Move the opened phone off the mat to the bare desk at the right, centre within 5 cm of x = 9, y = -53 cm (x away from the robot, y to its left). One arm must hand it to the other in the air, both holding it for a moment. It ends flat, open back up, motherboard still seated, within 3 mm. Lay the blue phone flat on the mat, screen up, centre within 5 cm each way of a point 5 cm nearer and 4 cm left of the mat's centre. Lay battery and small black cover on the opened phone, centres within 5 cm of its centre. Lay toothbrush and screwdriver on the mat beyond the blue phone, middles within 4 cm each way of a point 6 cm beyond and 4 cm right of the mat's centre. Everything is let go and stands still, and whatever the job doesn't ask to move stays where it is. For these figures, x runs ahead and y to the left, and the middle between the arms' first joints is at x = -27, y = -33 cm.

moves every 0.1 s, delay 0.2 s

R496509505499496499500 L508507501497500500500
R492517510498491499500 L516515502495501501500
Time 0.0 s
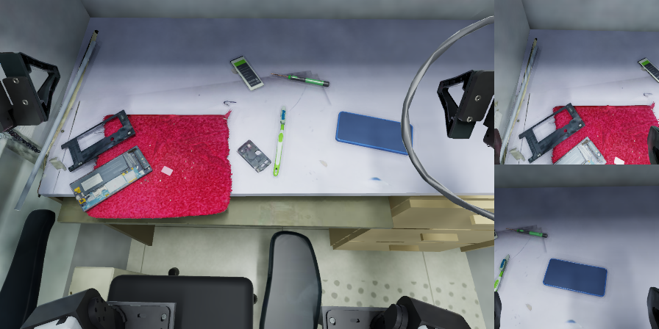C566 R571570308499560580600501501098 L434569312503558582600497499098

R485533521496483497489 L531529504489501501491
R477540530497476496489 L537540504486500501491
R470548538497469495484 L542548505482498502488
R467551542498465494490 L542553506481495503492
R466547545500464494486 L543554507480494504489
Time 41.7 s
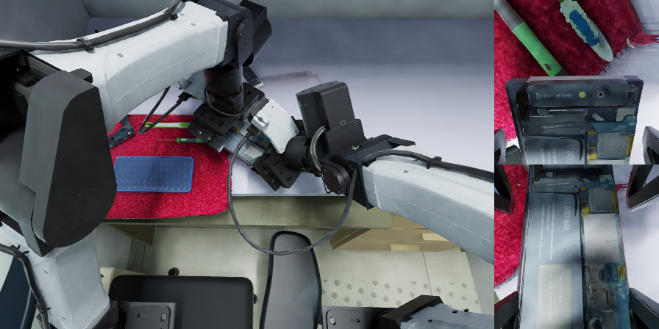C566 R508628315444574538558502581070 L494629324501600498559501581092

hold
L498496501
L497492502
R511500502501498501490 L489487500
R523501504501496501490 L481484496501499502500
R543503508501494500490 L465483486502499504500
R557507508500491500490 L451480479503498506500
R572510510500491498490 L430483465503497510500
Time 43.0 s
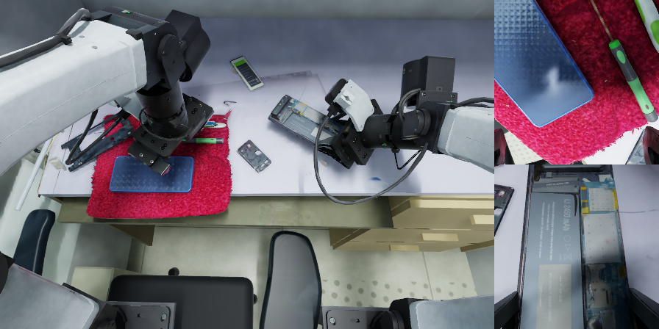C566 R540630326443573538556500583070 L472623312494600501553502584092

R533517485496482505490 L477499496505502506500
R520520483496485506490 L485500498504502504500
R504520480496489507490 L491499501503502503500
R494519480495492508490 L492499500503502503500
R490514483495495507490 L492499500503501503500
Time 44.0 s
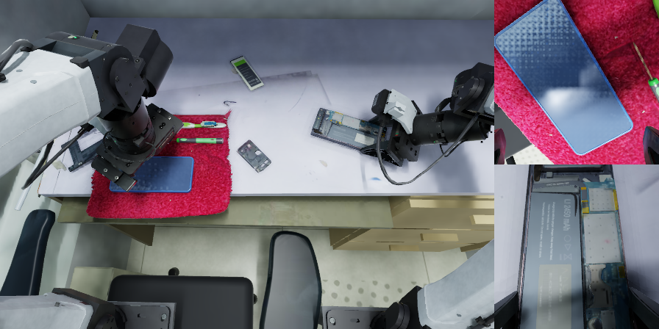C566 R566640330439574527536496593070 L458622307487599508554501584092

R490504484494499508490
R490504484493499508490
R491504485494500507523
R494502487495500505523
R497501491496500503516
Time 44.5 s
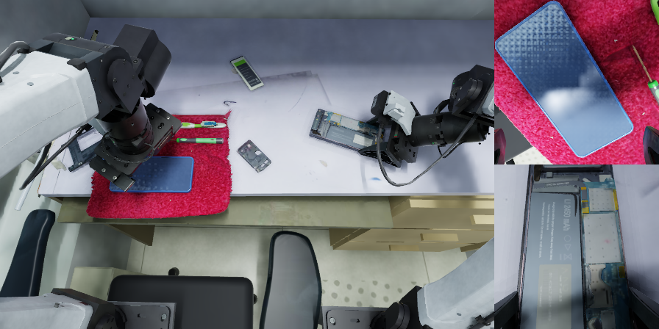C566 R564641329436572526535498594072 L458622307487599508554500584092

R500502495
R501502498
R502502500
R502502500
R502502501
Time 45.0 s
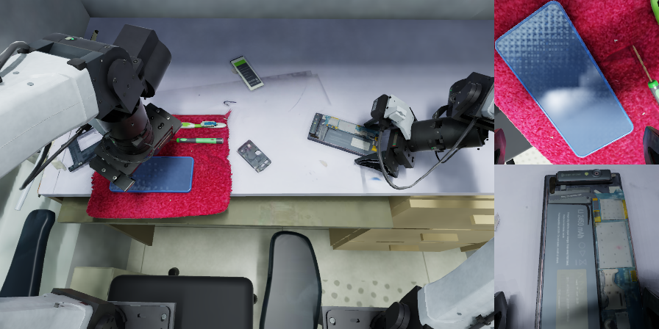C566 R563641326432570523535503594091 L458622307487599508554500584092

R502502501
R502501501
R502501501
R502500501
R502500501
R502500501
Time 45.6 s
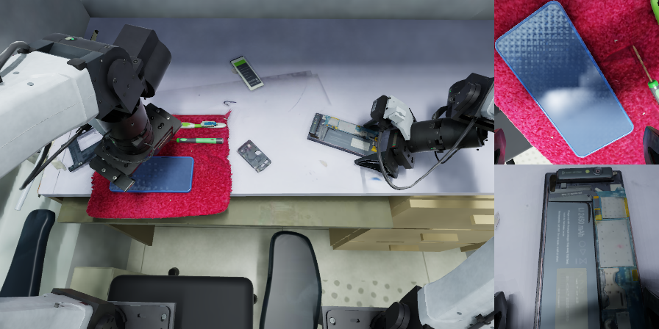C566 R563641326433570522535503594091 L458622307487599508554500584092

hold
hold
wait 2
R500488501
R500477501
R498474501501501499500
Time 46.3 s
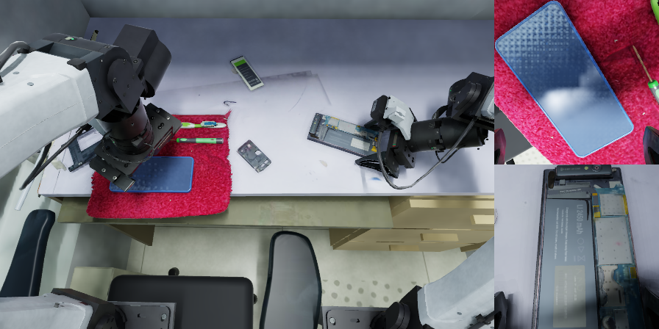C566 R563642326433571522535503594091 L458622307487599508554500584092

R496473500
R484472498498503494500
R473474497495506491500
R452478494490510486491
R439483493487514481491
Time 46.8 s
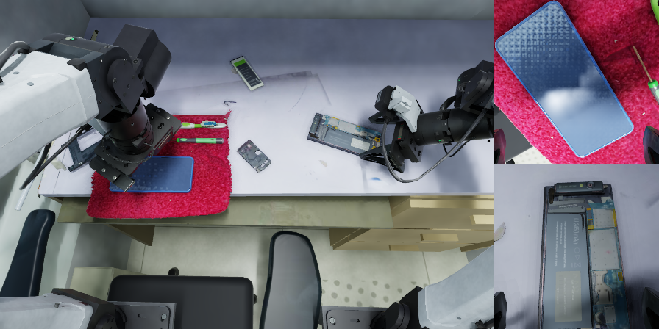C566 R562635326436573523536503593091 L458622307487599508554500584092

R433490494485519477488
R434494496484524474493
R437498497484528472489
R439496500485530471493
R443497502487530472491
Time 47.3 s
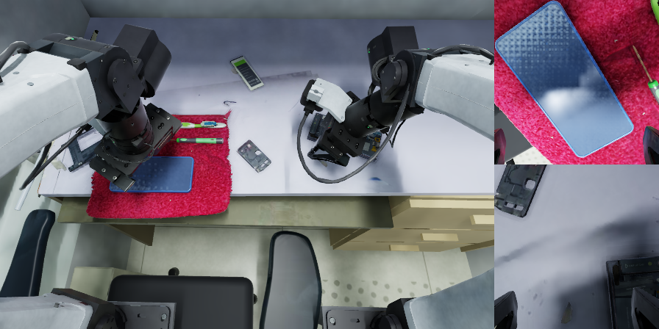C566 R533629321459590510544510589075 L458622307487599508554500584092

R449504497486529472494
R465510492487526476493
R477512491490522480500
R494512492494516486500
R501510495497511491500
